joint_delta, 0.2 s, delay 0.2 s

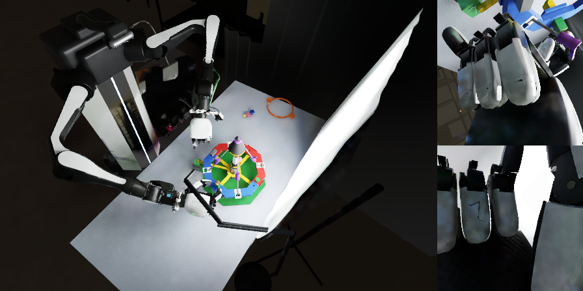R joints -35 -71 83 17 29 -11, 532 -29 138, -6 100 2, -100 -6 3, 32, tips 39 97 68, 40 40 73, 23 74 8, 39 72 -5, 53 72 -17. L joints 20 -48 37 9 15 55, 298 100 120, -50 -34 -79, 74 -65 -19, 45, tips 29 -108 73, 30 -37 76, 20 -74 9, 32 -73 -5, 47 -73 -20. Camera 792 -290 1024, -36 40 -84, 74 67 0

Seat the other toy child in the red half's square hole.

R501506500488498516506t500499500i500501500 L614585494501365604509t500499500i500500500r500500500
